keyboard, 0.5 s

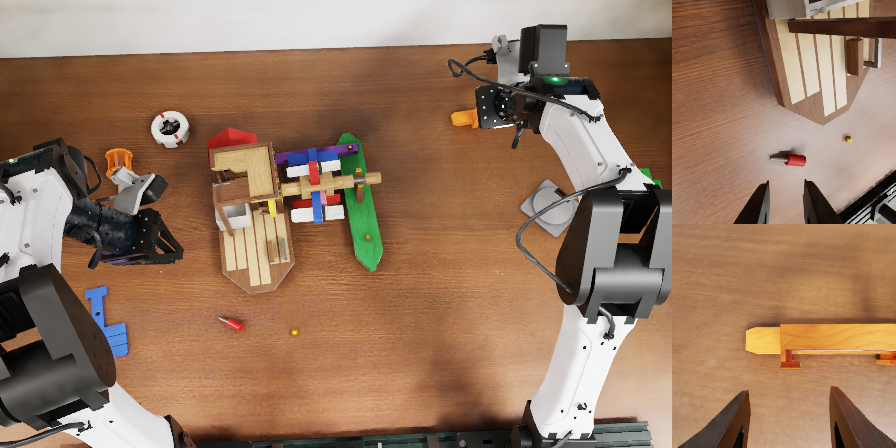R 270 807 545, -9 86 50, 98 0 18, 36. L -243 793 273, 54 84 -1, 84 -54 -6, 17. Camera 914, 0 93 37, 100 0 0

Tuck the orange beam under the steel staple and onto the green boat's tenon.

R> a2 f17 w10 x1
